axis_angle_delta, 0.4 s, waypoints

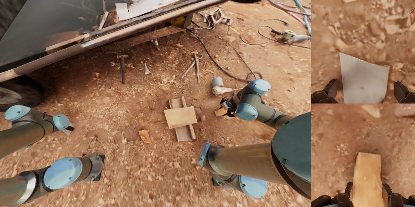R 378 -476 35, -1 0 -100, 94 34 -1, 48. L 235 643 6, -1 0 -100, 22 98 0, 88. Camera 89 -14 759, 43 3 -90, 3 -100 -2

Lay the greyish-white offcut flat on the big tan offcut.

right position: 0.1 0.0 0.6; rotation: -0.83 -0.53 0.15 0.2; gripper: 0.7
left position: 0.0 0.0 0.0; rotation: -0.37 0.89 -0.27 0.1; gripper: 8.3
